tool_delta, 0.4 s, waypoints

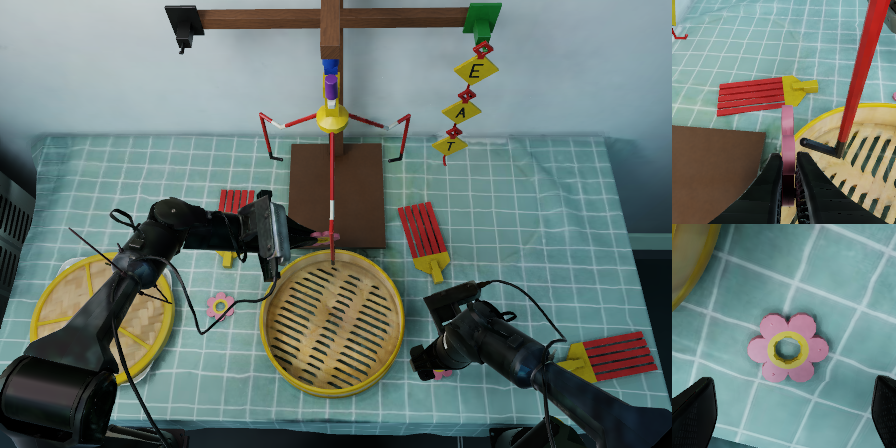R 175 879 148, 1 100 0, 95 0 31, 77. L -55 737 313, 83 53 16, 14 8 -99, 6. Camera 949, -1 91 41, 100 1 0

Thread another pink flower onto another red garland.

R500500500499499500501 L498498517500499500494
